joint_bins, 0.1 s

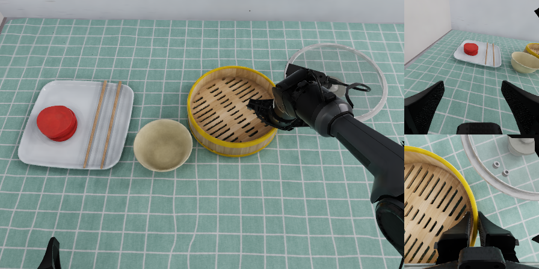R joints 23 128 -100 -15 50 51, 480 -137 48, 36 -12 -93, -33 -95 -1, 11. L joints 6 -2 1 1 27 -7, 167 330 120, 92 14 -37, 18 -98 9, 100. Camera 86 29 683, 48 1 -88, 2 -100 0

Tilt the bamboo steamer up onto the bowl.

128 128 129 127 127 130 0 128 128 128 128 128 128 255
